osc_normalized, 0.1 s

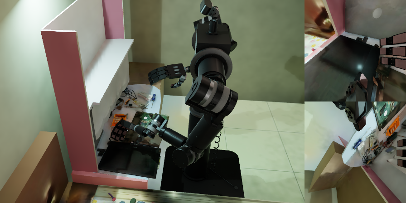R 274 -423 177, 31 67 -67, 94 -34 9, 117, tips -36 85 166, 68 209 226, 63 236 201, 63 256 169. L 480 157 49, -16 -36 -92, -99 10 13, 88, tips -28 -96 159, 6 -185 190, -3 -212 168, -3 -230 138. Camera 117 1550 1361, 12 -82 -56, -99 -14 0

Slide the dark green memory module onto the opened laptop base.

[0.000, 0.000, 0.000, 0.000, 0.000, 0.000, -1.00, 0.000, 0.000, 0.000, 0.000, 0.000, 0.000, 0.000, 0.000, 0.000, 0.000, 0.000, 0.000, -0.004, -0.003, 0.003, 0.000, 0.000, 0.000, -0.44, 0.000, 0.000, 0.000, 0.000, 0.000, 0.000, 0.000, 0.000, 0.000, 0.000, 0.000, 0.000]
